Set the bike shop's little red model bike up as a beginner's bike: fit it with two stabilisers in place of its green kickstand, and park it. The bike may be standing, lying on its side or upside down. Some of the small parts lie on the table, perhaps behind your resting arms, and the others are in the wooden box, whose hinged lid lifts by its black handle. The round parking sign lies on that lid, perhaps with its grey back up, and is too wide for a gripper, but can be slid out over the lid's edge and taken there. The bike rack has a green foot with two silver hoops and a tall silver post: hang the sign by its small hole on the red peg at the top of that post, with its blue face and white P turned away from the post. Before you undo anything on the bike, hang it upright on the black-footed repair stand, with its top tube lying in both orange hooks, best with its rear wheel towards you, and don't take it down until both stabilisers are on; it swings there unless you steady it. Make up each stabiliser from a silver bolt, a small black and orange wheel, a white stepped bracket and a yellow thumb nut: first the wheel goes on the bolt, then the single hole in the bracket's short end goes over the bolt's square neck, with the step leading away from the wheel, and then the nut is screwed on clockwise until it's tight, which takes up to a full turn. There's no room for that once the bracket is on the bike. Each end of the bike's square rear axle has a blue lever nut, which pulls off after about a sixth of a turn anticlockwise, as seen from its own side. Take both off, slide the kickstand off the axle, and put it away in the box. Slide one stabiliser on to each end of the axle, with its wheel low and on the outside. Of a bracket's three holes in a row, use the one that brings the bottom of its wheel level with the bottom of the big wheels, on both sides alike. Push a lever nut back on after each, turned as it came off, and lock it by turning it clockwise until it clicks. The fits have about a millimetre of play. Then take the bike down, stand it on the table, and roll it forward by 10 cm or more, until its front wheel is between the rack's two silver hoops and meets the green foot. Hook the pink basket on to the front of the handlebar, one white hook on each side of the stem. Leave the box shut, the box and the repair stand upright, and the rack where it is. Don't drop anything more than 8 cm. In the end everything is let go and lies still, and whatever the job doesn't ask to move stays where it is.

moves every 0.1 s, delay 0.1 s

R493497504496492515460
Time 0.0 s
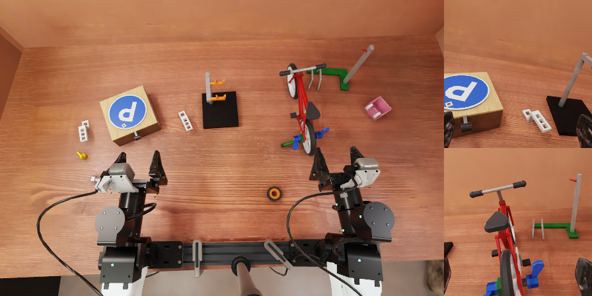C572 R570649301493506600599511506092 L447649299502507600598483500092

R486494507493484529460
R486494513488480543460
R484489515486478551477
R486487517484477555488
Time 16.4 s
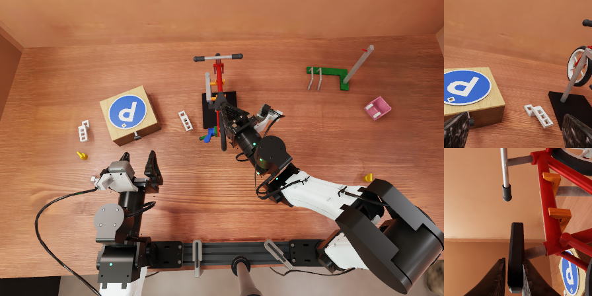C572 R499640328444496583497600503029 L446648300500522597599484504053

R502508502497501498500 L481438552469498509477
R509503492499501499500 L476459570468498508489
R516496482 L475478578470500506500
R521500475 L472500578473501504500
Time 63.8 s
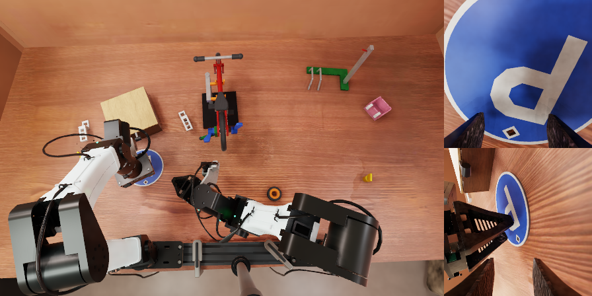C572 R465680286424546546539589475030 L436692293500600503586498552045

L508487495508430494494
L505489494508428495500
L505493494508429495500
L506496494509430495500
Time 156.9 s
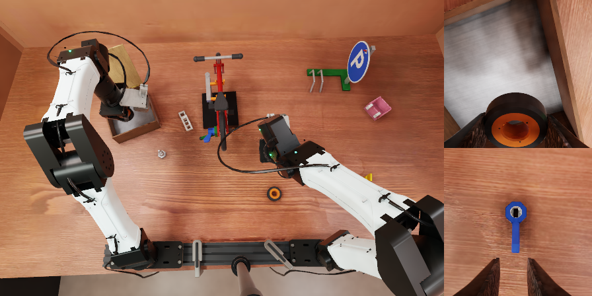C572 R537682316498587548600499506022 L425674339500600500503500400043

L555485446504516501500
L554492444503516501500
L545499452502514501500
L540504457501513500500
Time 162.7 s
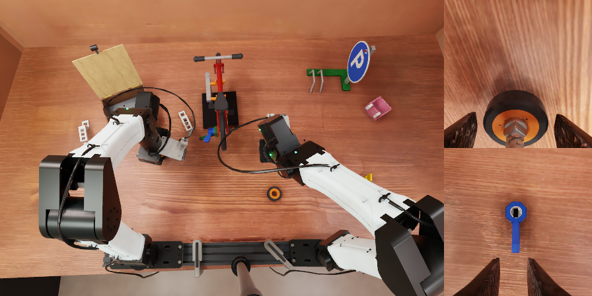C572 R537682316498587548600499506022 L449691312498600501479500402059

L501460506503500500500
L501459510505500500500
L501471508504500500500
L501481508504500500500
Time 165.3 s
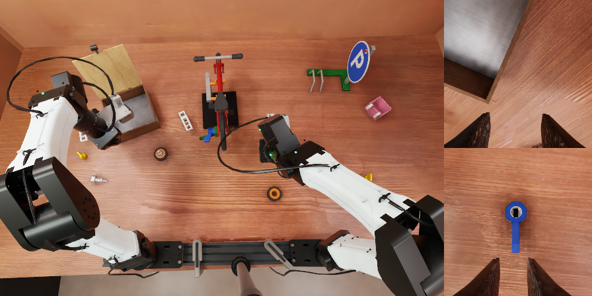C572 R537682316498587548600499506022 L413674320502599511581504442040

L449514516505445494500
L445515513506446494500
L444516511507447494500
L448513507507453494500
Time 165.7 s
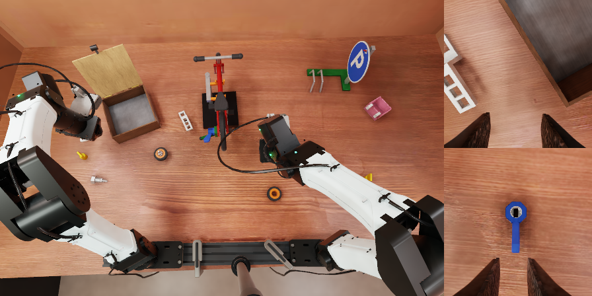C572 R537682316498587548600499506022 L396676325496598519600505493040

L453510505507459495500
L468506505506471496500
L480505505504481497500
L490507503502489497500
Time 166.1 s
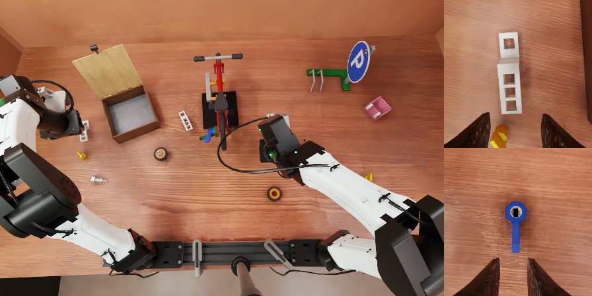C572 R537682316498587548600499506022 L386675326491597524597502526040

L492509502501493498500
L493511500500496498500
L493511500500497498500
L493511500
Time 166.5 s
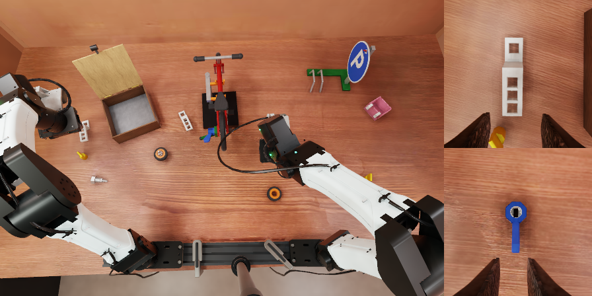C572 R537682316498587548600499506022 L385674327491597525595502530040

L493511500
L495510499
L498505500
hold
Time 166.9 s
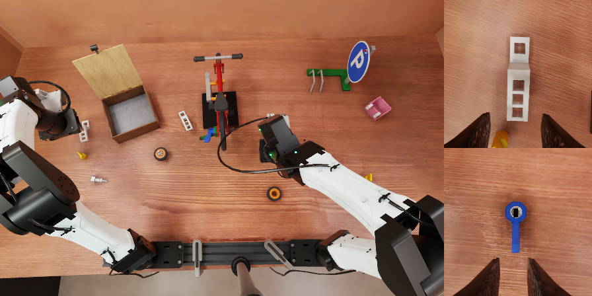C572 R537682316498587548600499506022 L383677327491597524595501532040

hold
hold
hold
hold
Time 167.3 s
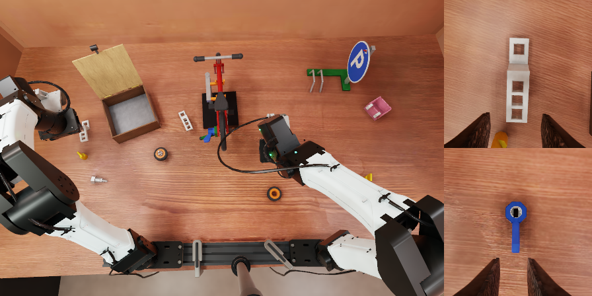C572 R537682316498587548600499506022 L384677327492597524595500532040

hold
L504512500498501499500
L509523500497502498500
L507528503498502498500
L506528503498502498500
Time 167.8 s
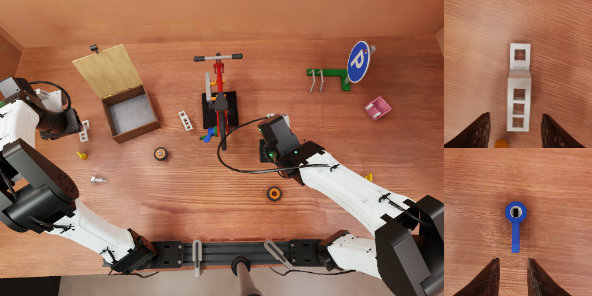C572 R537682316498587548600499506022 L382679329491596525595500532040

L506526500497501498500
L507524498497501498500
L507521498497501499500
L507520497497501498500
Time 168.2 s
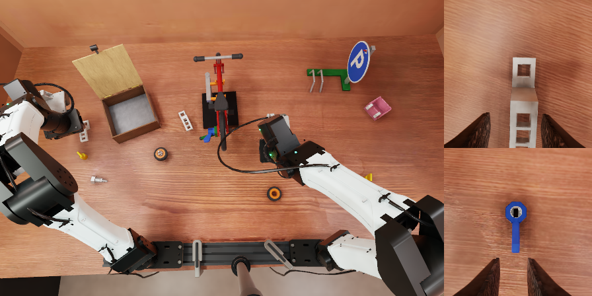C572 R537682316498587548600499506022 L380685332490596527595501532040

L509518495497501498500
L510515494496501498500
L511511493496501498500
L511511493496501498500
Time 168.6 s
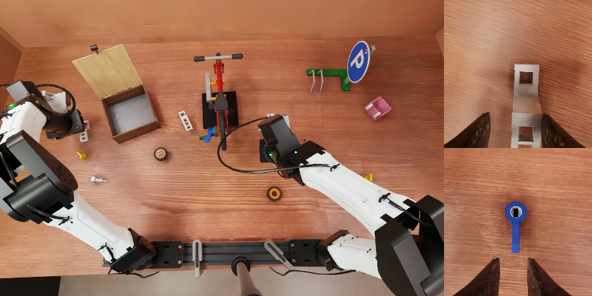C572 R537682316498587548600499506022 L380687332490596527595501532040

L511510493496501498500
L511510493496501498500
L509509494497501498500
L507506496
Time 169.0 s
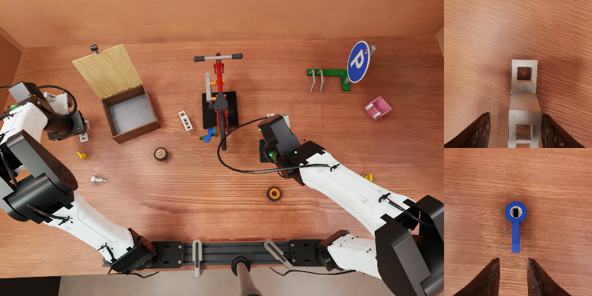C572 R537682316498587548600499506022 L381688331491596526595500531040

L504503497
L502501498
hold
hold
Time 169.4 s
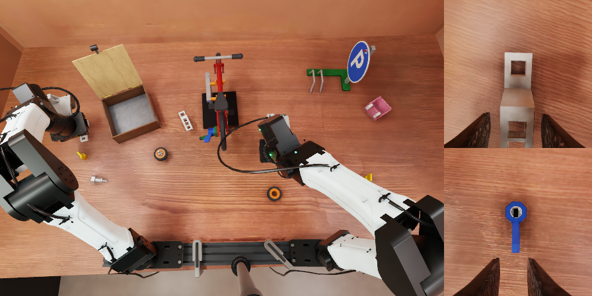C572 R537682316498587548600499506022 L383689330492597525595500531040

hold
L500500500500500500476
L500500500500500500476
L500500500500500500489
L500500500500500500495
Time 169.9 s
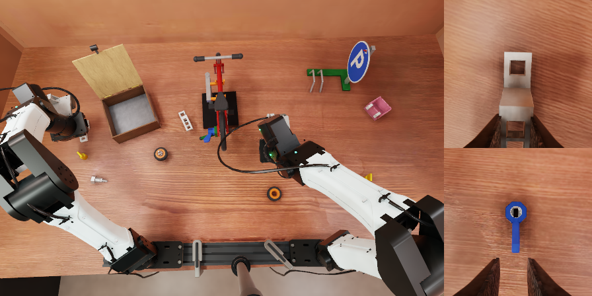C572 R537682316498587548600499506022 L383689330492597525595500531021

L498478504502500502495
L495456507505499503495
L512445501507497501505
L526436498511496500500
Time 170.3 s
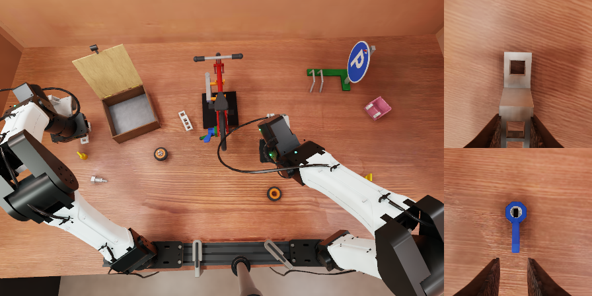C572 R537682316498587548600499506022 L385687328495598521595498532021

L547434493515494499500
L564444486515492497500
L571460477511489497500
L570470473507485499500
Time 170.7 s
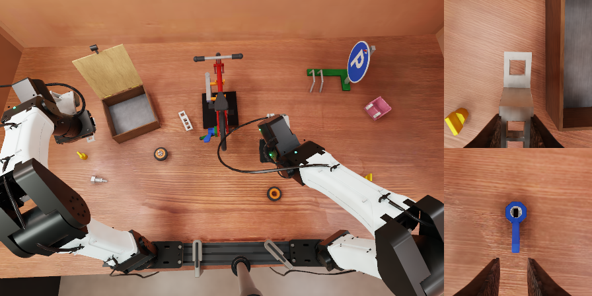C572 R537682316498587548600499506022 L401672323495595530594494535021

L568480471504482501500
L567488470501480502500
L565495468498480502500
L562498470498480503500
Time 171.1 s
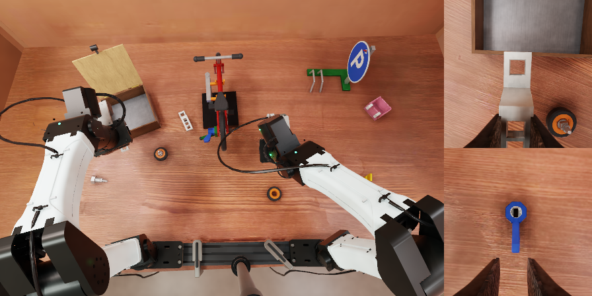C572 R537682316498587548600499506022 L433668311494596528590493543021

L553499475499483503500
L546500479499485503500
L529509488500488503500
L517518496501492503500
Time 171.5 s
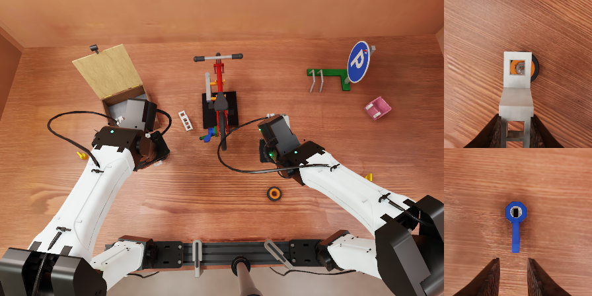C572 R537682316498587548600499506022 L453670303491597521587498549021

L503515501501493503500
L498507502501495503500
L496498505503496503500
L496496506504498503500
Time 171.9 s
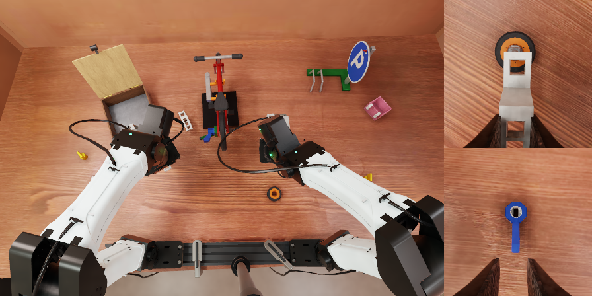C572 R537682316498587548600499506022 L455675301489598518585500552021

L496496506504498503500
L496496506504499502500
L497497504503499502500
L498497502
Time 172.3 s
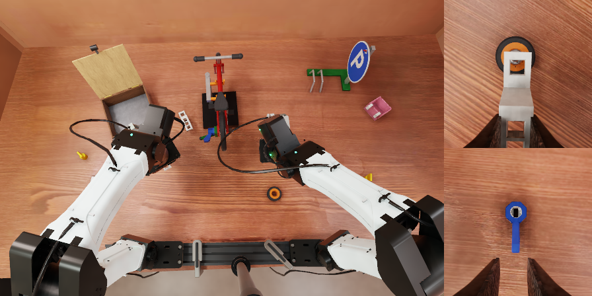C572 R537682316498587548600499506022 L454675303487597520584500554021

L498498501
L499498501
L500498501
hold
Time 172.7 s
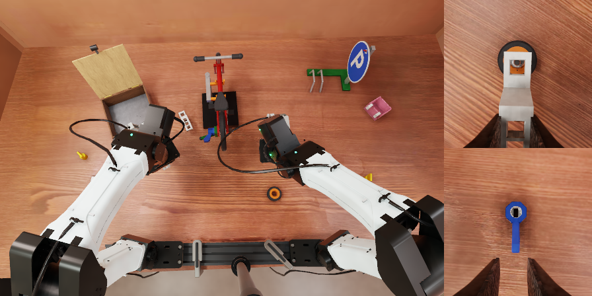C572 R537682316498587548600499506022 L454674303486597521584501554021

hold
hold
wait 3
L500503500
L500506501
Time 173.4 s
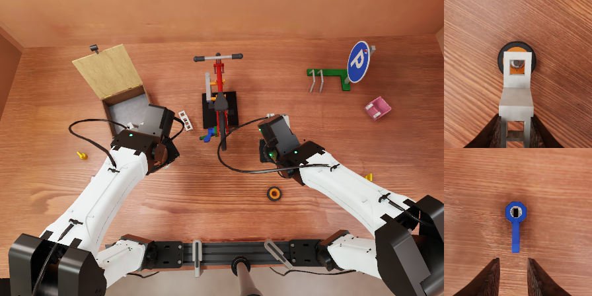C572 R537682316498587548600499506022 L454674303486597522584500554022

L500509499
L499511499500500501500
L499509498
L499506498
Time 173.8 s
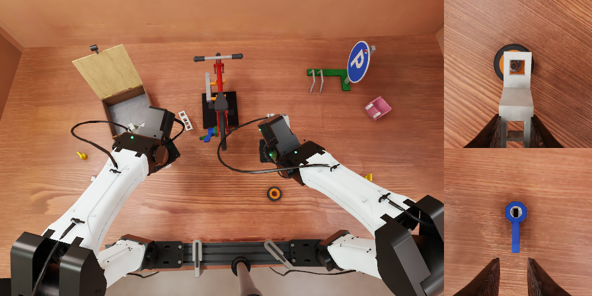C572 R537682316498587548600499506022 L454676304486596523584499554022

L500503498
L500503499
L500503499
L500503499
L500503499
L500503499
L500502499
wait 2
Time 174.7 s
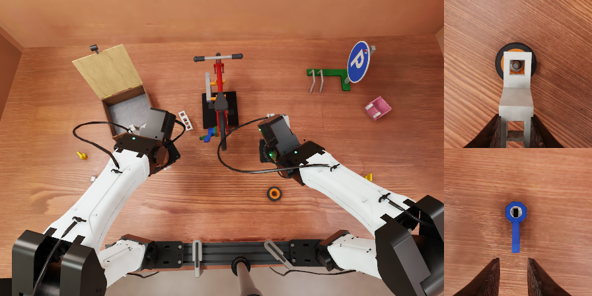C572 R537682316498587548600499506022 L454677303485596523584500554022

hold
L499502500
L498504500500499499500
L498507500
L498509500
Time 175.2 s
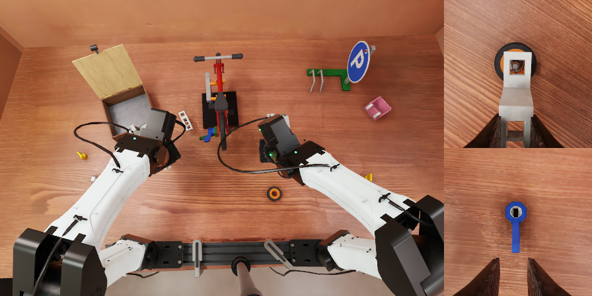C572 R537682316498587548600499506022 L454678303485596523584500554022

L499509499
L499509499
L499509499
L499510500
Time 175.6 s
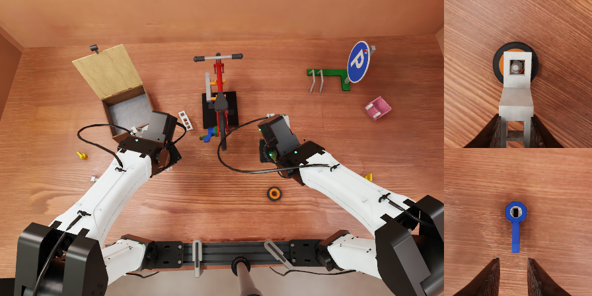C572 R537682316498587548600499506022 L454681303485596523584500554022

L499507499
L499503499
hold
hold
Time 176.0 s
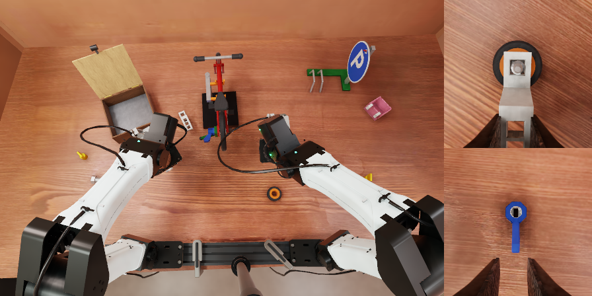C572 R537682316498587548600499506022 L454683303485596523584500554022

R490501489506497499518 L499501500500499499518
R480501479513494497518 L499501500500499500518
R461497466521488497509 L500501500499500500511
R452490463526486498500
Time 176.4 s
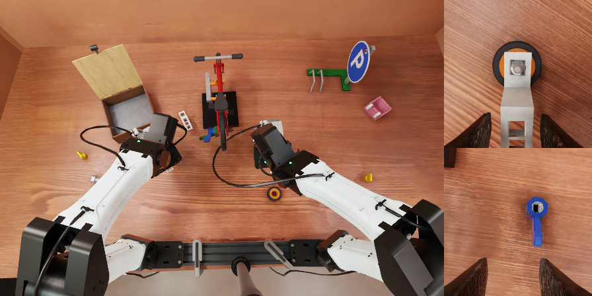C572 R530682312493583555599499514040 L454683303485596523584500554039

R445490464527486500500 L505483500502501499500
R445495466526487500500 L511465501504502499500
R439497472523489502500 L505455502504504497483
R434500477521490502500 L499450509506506495483
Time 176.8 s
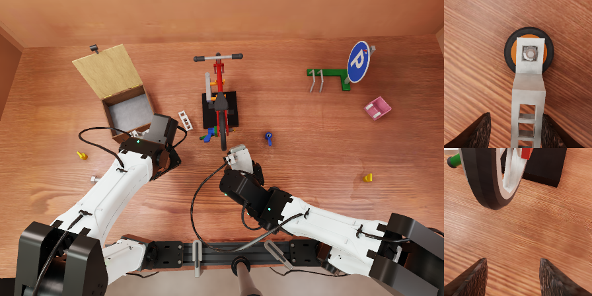C572 R505678299471562573593498538040 L454680300484597519584503554035

R432504483518492503500 L470468514502504494491
R425501488517492506500 L444486518499502494500
R431501492514494506500 L429496518496501494500
R440504493512495504500 L428499516494503494500
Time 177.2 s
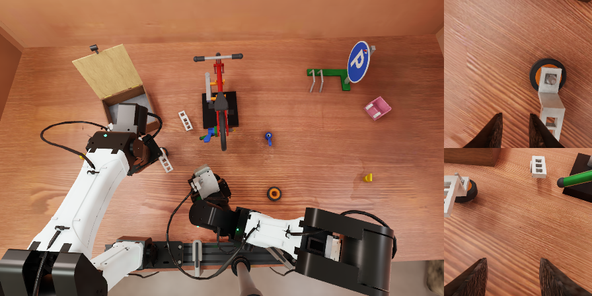C572 R476681291454544577586500551040 L437674302488598516580500560022

R456498496509497504500 L427498517495503493500
R466491497507498505500 L426497517496503494500
R480490499505500504500 L425498517496502494500
R489493500504501502500 L423498517496501495500
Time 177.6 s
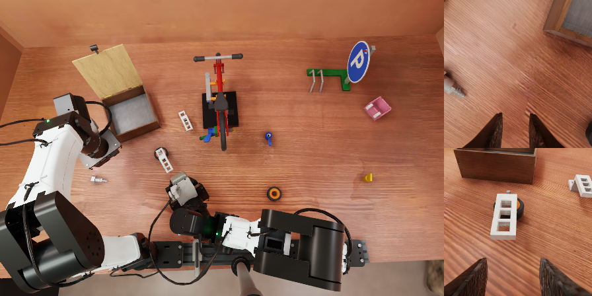C572 R464680290448536578584502555040 L410676305493600506575501566022

R496498501503501500500 L430498517497500495500
R497499501 L438497516498500496500
R497499501 L457498512500500496500
R497500500 L470500509501500497500
